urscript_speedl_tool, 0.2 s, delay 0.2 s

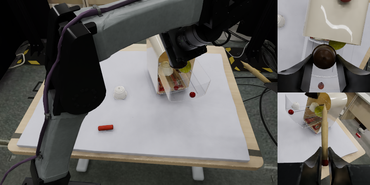R 328 363 347, -82 -1 57, 53 -39 75, 11. L 103 355 446, -19 70 69, 91 -14 39, 44. Camera 557, -2 75 66, 100 3 0

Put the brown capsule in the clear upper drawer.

speedl(in_tool([0.000, 0.000, 0.000, 0.00, 0.00, 0.00]), a=5) # right
rq_move(255) # right
speedl(in_tool([-0.039, -0.003, 0.040, 0.09, -0.05, 0.09]), a=5) # left
rq_move(163) # left
